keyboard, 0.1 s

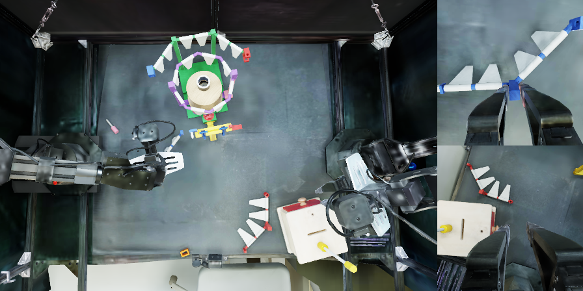R 242 557 -62, -49 85 -17, -35 -1 94, 19. L -162 779 26, -7 96 26, 99 3 16, 12. Camera 857, 2 100 9, 100 -2 0

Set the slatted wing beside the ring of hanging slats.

L> a2 r10 w2 k1 e4 x12
